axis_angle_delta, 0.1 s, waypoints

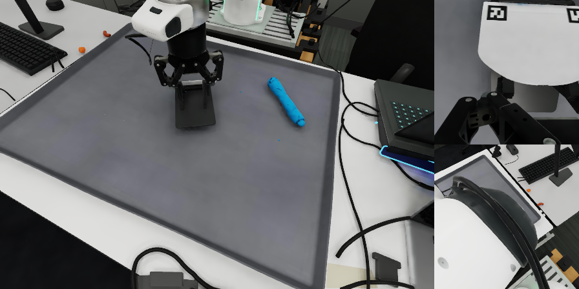R 574 98 72, 0 2 -100, -55 83 2, 69. Camera 899 309 418, -51 -23 -83, -43 90 2

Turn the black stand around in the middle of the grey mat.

position: 1.2 -1.6 -0.2; rotation: -0.07 -0.01 -1.00 14.5; gripper: 2.9
